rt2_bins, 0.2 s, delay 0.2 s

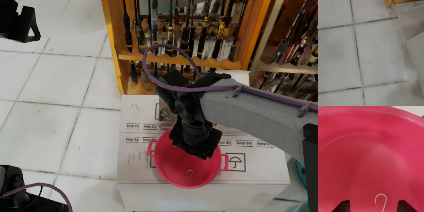R 236 -49 75, 12 -5 -99, -23 -97 3, 31. L 275 362 312, 48 2 -88, 2 -100 -2, 90. Camera -73 -47 676, 56 16 -82, 27 -96 0

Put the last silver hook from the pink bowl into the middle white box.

0 126 127 117 128 128 127 171 128 128 128 128 128 128 0
